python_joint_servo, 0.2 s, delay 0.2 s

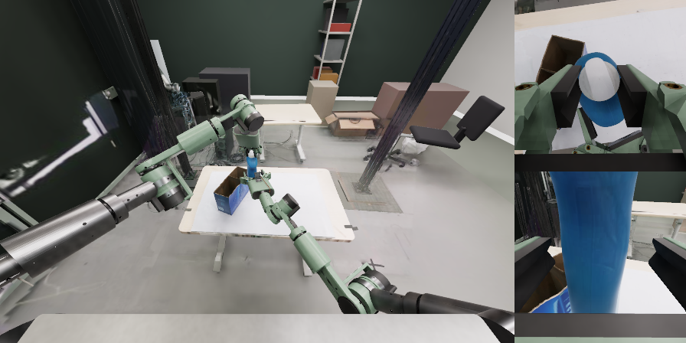R joints 128 -115 -92 -61 -49 23 41, 776 21 278, 95 23 -21, 24 -97 0, 74. L joints 8 103 -48 -45 -30 88 -47, 790 28 383, 46 -8 -88, -18 -98 0, 29. Torso joints 643. Base. Camera 103 1 867, 76 0 -65, 0 -100 0
right.servo_j([2.229, -2.006, -1.598, -1.059, -0.863, 0.409, 0.717])
right.gripper.move(0.074)
left.servo_j([0.140, 1.805, -0.835, -0.783, -0.524, 1.537, -0.824])
left.gripper.move(0.029)
torso.move(0.643)
base.move(0.000, 0.000, 0.000)

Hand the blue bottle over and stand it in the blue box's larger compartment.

right.servo_j([2.133, -1.944, -1.778, -1.259, -0.758, 0.557, 0.717])
right.gripper.move(0.075)
left.servo_j([0.165, 1.722, -0.784, -0.880, -0.611, 1.523, -0.755])
left.gripper.move(0.014)
